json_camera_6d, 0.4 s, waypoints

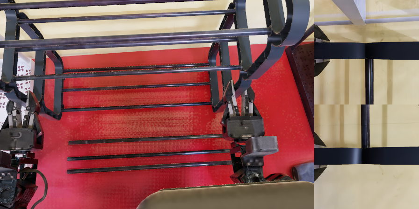R 186 -40 667, -4 -97 23, 100 -4 2, 23. L -306 -15 662, -4 -97 23, 100 -3 2, 23. Camera 902, 0 -22 -97
{"right": {"position": [0.186, -0.040, 0.667], "rotation": [0.009, -0.231, -0.973, 0.999, -0.040, 0.018], "gripper": 0.023}, "left": {"position": [-0.306, -0.015, 0.662], "rotation": [0.008, -0.230, -0.973, 0.999, -0.033, 0.016], "gripper": 0.023}}

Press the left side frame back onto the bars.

{"right": {"position": [0.176, -0.042, 0.669], "rotation": [0.009, -0.223, -0.975, 0.999, -0.047, 0.020], "gripper": 0.000}, "left": {"position": [-0.312, -0.014, 0.666], "rotation": [0.010, -0.226, -0.974, 1.000, -0.026, 0.016], "gripper": 0.000}}
